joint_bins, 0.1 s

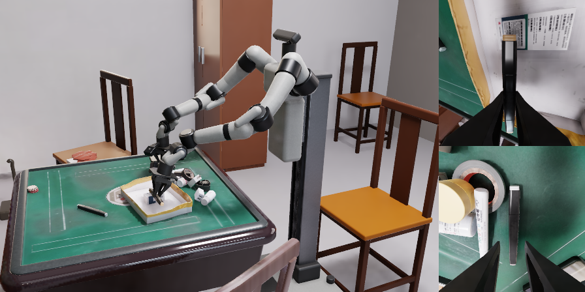R joints -36 24 -39 -82 -7 83 -51, 497 -189 49, -1 1 -100, 62 -79 -1, 33. L joints -45 19 -54 -69 -27 39 -50, 601 151 66, 36 6 -93, -93 -9 -36, 15. Camera 890 1712 840, -31 -89 -34, -94 33 0

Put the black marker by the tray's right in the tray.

128 128 128 128 128 128 128 91 128 126 129 131 127 127 129 25
